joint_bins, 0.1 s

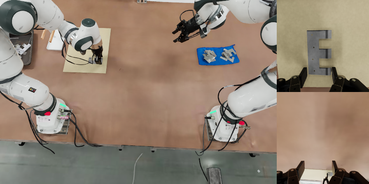R joints 17 8 5 -133 61 139 59, 474 -216 171, -2 63 -78, -100 -7 -3, 62. L joints -21 16 -11 -146 14 161 -133, 371 279 21, 0 1 -100, 100 0 0, 57. Camera -285 1 1067, 37 0 -93, 4 -100 2

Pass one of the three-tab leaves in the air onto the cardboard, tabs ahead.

128 128 128 128 128 128 128 180 128 128 128 128 128 128 129 179
